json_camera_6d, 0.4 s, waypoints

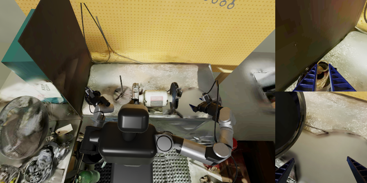R 457 81 1187, -41 -32 85, 86 -43 25, 103. L -406 3 1249, -62 -47 64, 75 -60 29, 24. Camera 1256, 2 -46 -89
{"right": {"position": [0.457, 0.081, 1.187], "rotation": [-0.291, -0.842, -0.454, 0.864, -0.435, 0.254], "gripper": 0.103}, "left": {"position": [-0.406, 0.003, 1.249], "rotation": [-0.243, -0.655, -0.715, 0.749, -0.595, 0.291], "gripper": 0.024}}

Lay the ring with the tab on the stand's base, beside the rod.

{"right": {"position": [0.457, 0.081, 1.187], "rotation": [-0.291, -0.842, -0.454, 0.864, -0.435, 0.254], "gripper": 0.103}, "left": {"position": [-0.400, -0.015, 1.246], "rotation": [-0.215, -0.628, -0.748, 0.752, -0.595, 0.283], "gripper": 0.017}}
